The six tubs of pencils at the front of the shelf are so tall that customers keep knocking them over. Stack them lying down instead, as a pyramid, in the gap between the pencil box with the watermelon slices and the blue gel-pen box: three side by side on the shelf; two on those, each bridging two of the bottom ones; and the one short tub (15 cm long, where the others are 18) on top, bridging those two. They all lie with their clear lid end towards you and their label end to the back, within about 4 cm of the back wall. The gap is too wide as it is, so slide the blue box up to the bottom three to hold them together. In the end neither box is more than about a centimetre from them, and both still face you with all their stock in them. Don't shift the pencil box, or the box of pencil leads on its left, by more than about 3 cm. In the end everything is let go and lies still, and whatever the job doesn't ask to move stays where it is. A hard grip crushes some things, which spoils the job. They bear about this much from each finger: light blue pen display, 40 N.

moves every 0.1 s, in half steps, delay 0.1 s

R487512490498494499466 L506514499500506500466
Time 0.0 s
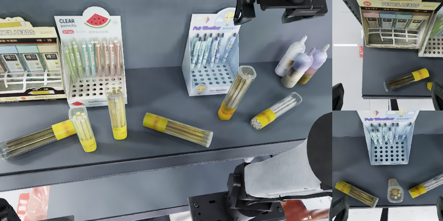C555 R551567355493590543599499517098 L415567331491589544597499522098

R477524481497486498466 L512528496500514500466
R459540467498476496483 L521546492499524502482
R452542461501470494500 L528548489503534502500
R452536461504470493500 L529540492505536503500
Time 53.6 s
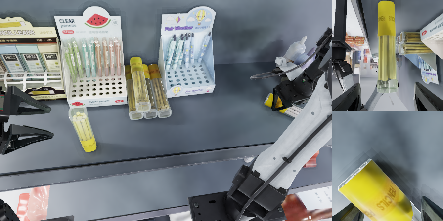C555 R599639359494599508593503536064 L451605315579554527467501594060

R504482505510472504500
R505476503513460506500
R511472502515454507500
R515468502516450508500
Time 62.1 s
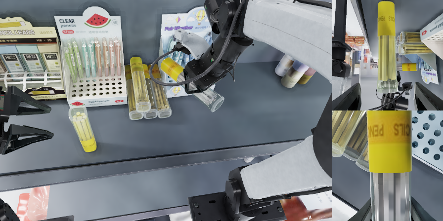C555 R524613349474595516571508570036 L451605315579554527467501594060

R415478546513540506490
R418478553513540506490
R423480567514548504490
R431484577514554504490
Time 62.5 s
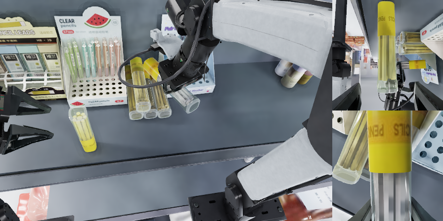C555 R511616350479596517579506561036 L451605315579554527467501594060

R452482569516546505490
R469490568514548504490
R483492565513550501490
R481488561512542503490
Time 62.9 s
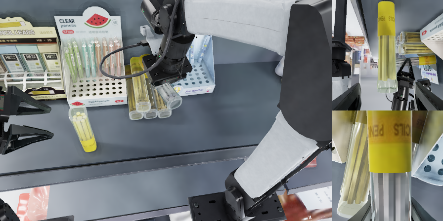C555 R505619356487597519590503544036 L451605315579554527467501594060

R483494551512536503490
R487494544512532503490
R485494543512530503490
R485492540514522504490
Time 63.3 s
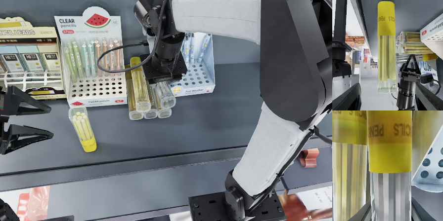C555 R505623359494598519596500529036 L451605315579554527467501594060

R484490537516516508490
R483486534518510509490
R485492531516508508490
R489498526515506507490
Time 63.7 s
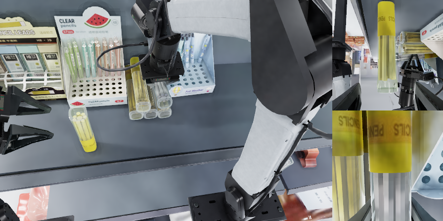C555 R504625361495598520597500524036 L451605315579554527467501594060

R492502521511506505490
R490498520511504505490
R491492523511504505490
R491488523511504505490
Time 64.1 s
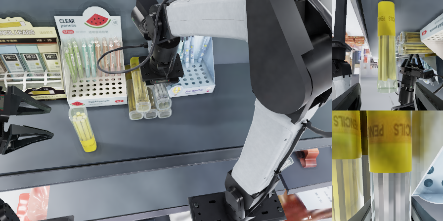C555 R504627361495598520597500523036 L451605315579554527467501594060

R491486523511504505490
R492486521511504505490
R492486521511504505490
R491486518511504505490
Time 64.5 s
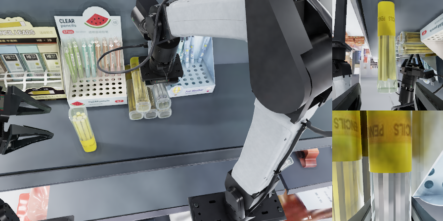C555 R504627362495598521597500523036 L451605315579554527467501594060

R493488515510504504490
R495488508506502501490
R497490505
R499492502
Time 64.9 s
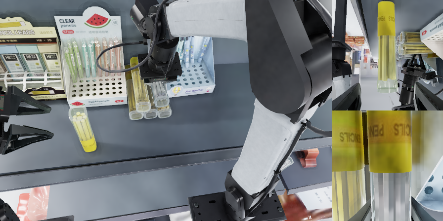C555 R503626364494597525598500521036 L451605315579554527467501594060

R499492502
R499492502
R499492502
R499492502
R499492502
R499492502
R499492502
R499494502
hold
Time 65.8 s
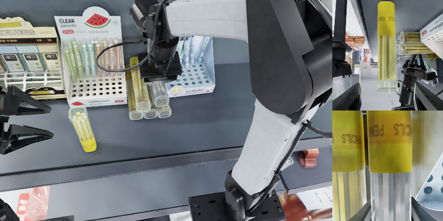C555 R503626364494596526598500521036 L451605315579554527467501594060

hold
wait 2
R500508500 L511508505
R501516503 L521516508500502500500
R501522503500502500490 L540528515
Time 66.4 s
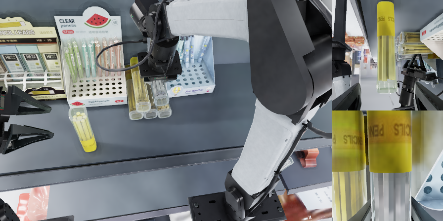C555 R503625364494596526598500521036 L451606315579555527468500595060

R501526503 L551536520498502499500
R502528501 L555536525
R504528498 L553534533504494498500
R506528494 L541528533505490496500
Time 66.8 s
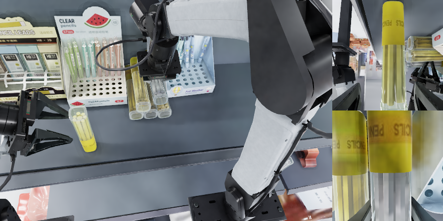C555 R502625365493596527598501521036 L460612316580556521473503596060

R506528494 L532518532505490496500
R506528494497502498514 L522510530507490497500
R506528494497502498507 L519506526507492497500
R506524494497500498506 L513502517507494497500
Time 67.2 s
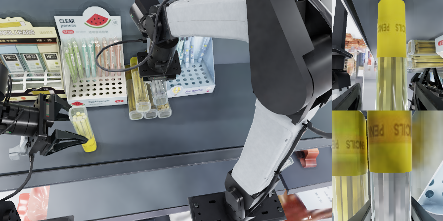C555 R503626365493596527598501521041 L465616319580556523471503596060

R503518495 L507500511504496498500
R504492493 L503498507
R505466492 L502498504
R508436486 L503498502
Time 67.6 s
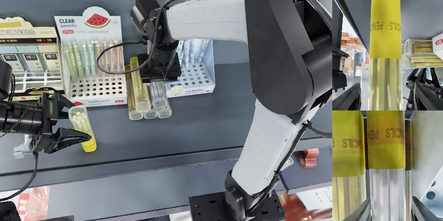C555 R503627365493596527598501521043 L466616320579556524469502595060

R511408486500502500500 L503500502
R525394483503502502500 L504500500504500498460
R540390478506502501500 L503498499503500499460
R540410478 L503498499501500498460
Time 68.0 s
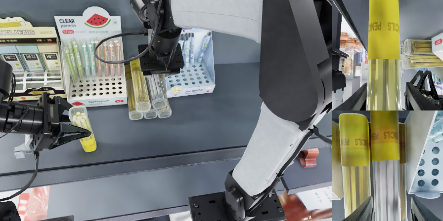C555 R504617364493596528598501520043 L466616320579555525469501595037

R549418478506502499500 L503498499501500498468
R556420478 L500498500501500498468
R550428479 L500498500501500498468
R552422481507498500500
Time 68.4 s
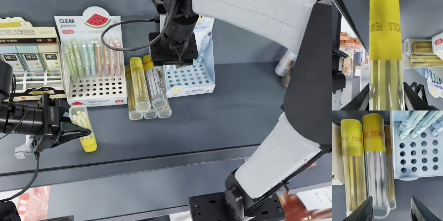C555 R511607361494595530598501518043 L466616320579555525469501595033

R554420477507498500500
R544436478
R548430480504498500500 L502476501502502501490
R549430478504496500500 L502454501503504502490
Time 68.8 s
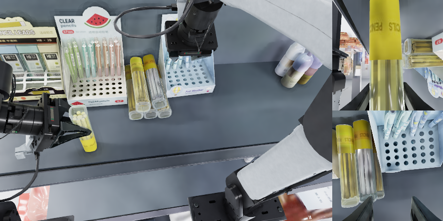C555 R518598360494594533599501516043 L466616320579555525469501595033

R558426475506498501500 L507448504509510512490
R557420472508496503500 L511452509514518523490
R554424470508496503500 L520466510516524536490
R548428471506494501500 L521478515516524543490
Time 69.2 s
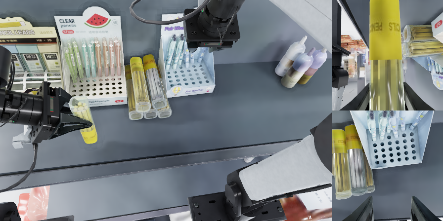C555 R528589358495593536599500513043 L469608321579557524475494597033

R544438471504494500500 L523482524520524548490
R540442470503494502500 L522488533522524549490
R536446473505494503500 L521492541523522550490
R532446475505494503500 L523498547523522550490
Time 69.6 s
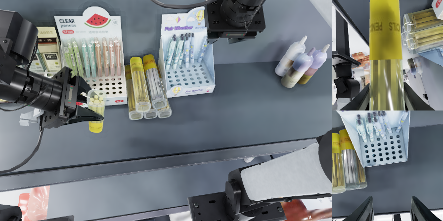C555 R536581357496592539599499511043 L476604323571569518494481598033

R527450475508494503500 L525498551525522551490
R524452477508494503500 L527496555528524550490
R520460475507494504500 L528496557529524551490
R518464478507494504500 L528496557529524551490
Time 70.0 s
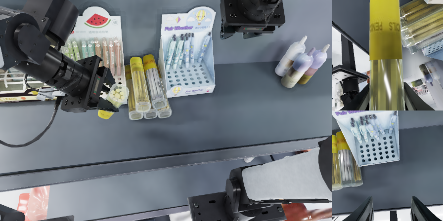C555 R541576355497591541599499510043 L484602328558580515514472595033

R512472481505494503500 L525498558529524551490
R505478484505492503500 L522498559530526550490
R501478487505494503500 L522498559530526550490
R501476487507494504500 L521500558531528552490
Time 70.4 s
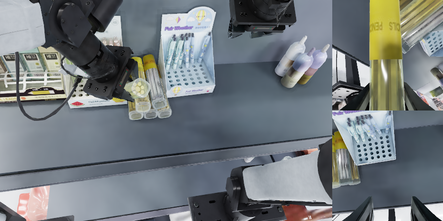C555 R544575354497591541599499510043 L492601335544588517534466587033

R501476487507494504500 L521502558531528552490
R501476487508494503500 L518506558531530552490
R501476487506496501500 L512508560529530551490
R500478488505496503500 L510510560529532551490
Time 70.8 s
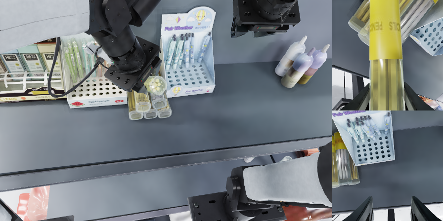C555 R545574353496590543599499510043 L500601340530593521555465576033

R500478488505496503500 L506512563529534551490
R502478489505496503500 L500514564529536551490
R500478488505496503500 L491516567528536553490
R497476489507496504500 L483518572528536553490
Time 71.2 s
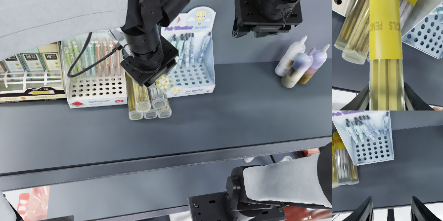C555 R546574353496590542600499510043 L505604347517595526574470561033

R497476489507494504500 L474520576528538553490
R497476489507494504500 L467522576528538553490
R497476489505496503500 L465522575528540553490
R495478490505496503500 L467518576530538550490
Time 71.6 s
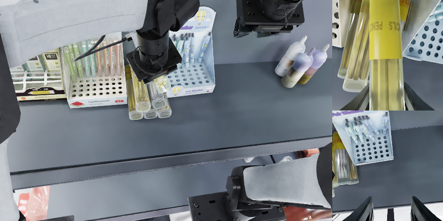C555 R547573353496590543599500510043 L503609353504595531589482543033

R496480491506496501500 L473508566527528540490
R495486492503496502500 L475510560525524536490
R495488492 L474516550523522535490
R496490495 L475518544519516530490
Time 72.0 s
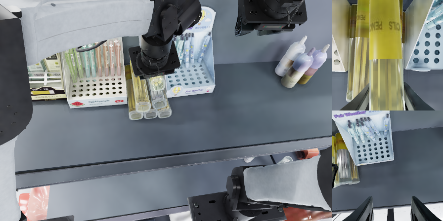C555 R546572352495590544599500511043 L502612358497592539596492526033

R498494496 L478522536516510524490
L482520533514504518490
L481522531514500516490
L482522529512498515490
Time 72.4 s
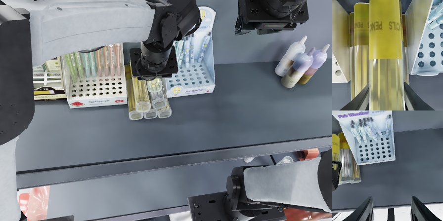C555 R546571352494589545599501512043 L501615359495591541598497519033

L484522530512498515490
L485520528511496512490
L483516527511496512490
L481512526510496514490
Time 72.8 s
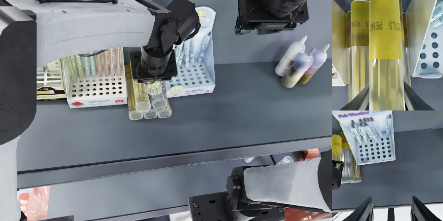C555 R546571352494589545599501512043 L501617360495591542598497518033

L483508527510496514490
L481506526510496514490
L481504526510496514490
L481504526511496512490
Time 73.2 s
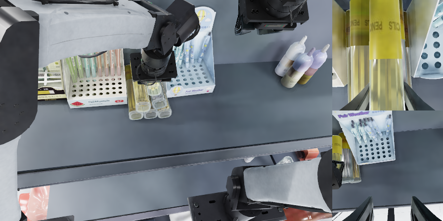C555 R546571352494589545599501512043 L501618360494591542598497518033

L484502523510496511490
L487498518509496508490
L490496513506498506490
L496496507
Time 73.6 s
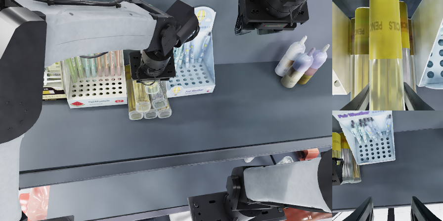C555 R546571352494589545599501512043 L500619362490589545598501520033

hold
hold
hold
hold
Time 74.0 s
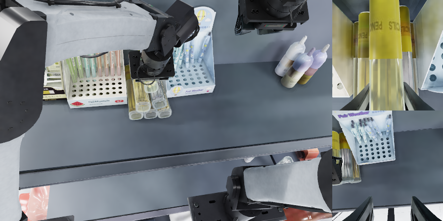C555 R546571352494589545599501512043 L499619363489588546598502520033

L500506500502500501490
L498512499
L498512499
L496514495
L497512493499500502514
L497510493499500502511
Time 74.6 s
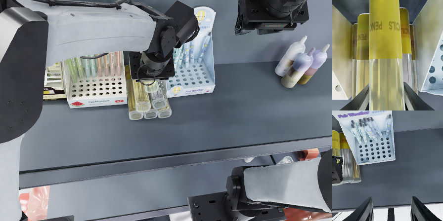C555 R546571352494589545599501512043 L499619364489587547598501520033

L497508493499500502510
L496510491
L496510491
L498506492
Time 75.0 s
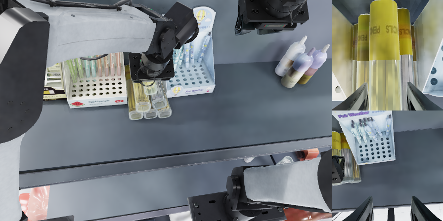C555 R546571352494589545599501512043 L499620364488587548598502520043

L503478492
L504454490
L504426486
L508402484
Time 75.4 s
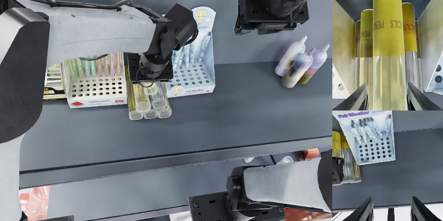C555 R546571352494589545599501512043 L498619363487588546598504520043

L511378471503500495500
L511362460503500495500
L508368441
L502382428
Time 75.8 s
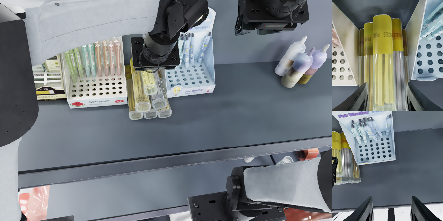C555 R546571352494589545599501512043 L501605361489587548598502519043

L493422432
L489450446496496502500
L488466462496494502500
L490468470
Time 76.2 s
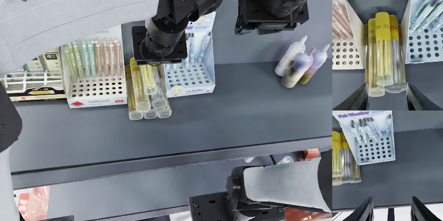C555 R546571352494589545599501512043 L502595353489588547598503518043

L496466476
L497470482
L497468486
L496468491505498496500
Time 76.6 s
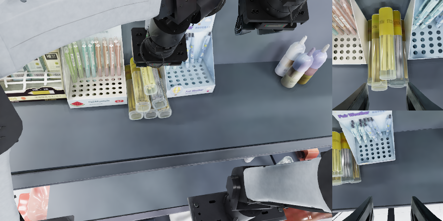C555 R546571352494589545599501512043 L502595351487588546598504519043

L498468492505498496500
L498468492506498494500
L498468492506498494500
L500470493505500496500
L499478494
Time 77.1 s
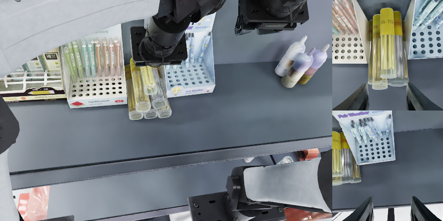C555 R546571352494589545599501512043 L502593351487588546598503520043

L499490497
hold
L500506500
L500506500
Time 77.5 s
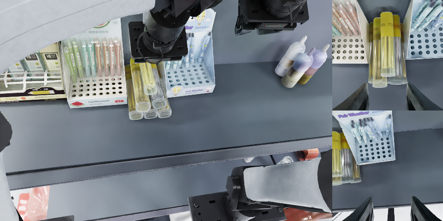C555 R546571352494589545599501512043 L501590350488587548598502520043

L502506501
L502506501
L502506501
L500506500
